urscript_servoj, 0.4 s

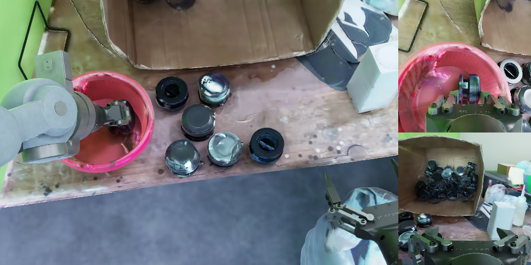R joints -98 81 34 127 9 -14 -5, 421 -219 151, 95 12 -28, 13 -99 0, 103. L joints -32 -49 96 -87 -141 14 -25, 591 152 44, 40 -25 -88, -1 -96 27, 39. Camera 117 51 967, 42 -4 -90, -9 -100 0
servoj([-1.7020, 1.4064, 0.6021, 2.2185, 0.1530, -0.2420, -0.0846]) # right
rq_move(0) # right
servoj([-0.5658, -0.8550, 1.6709, -1.5220, -2.4679, 0.2484, -0.4308]) # left
rq_move(159) # left

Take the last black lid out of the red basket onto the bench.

servoj([-0.6396, -0.8223, 1.6554, -1.5756, -2.5058, 0.2927, -0.4809]) # left
rq_move(193) # left
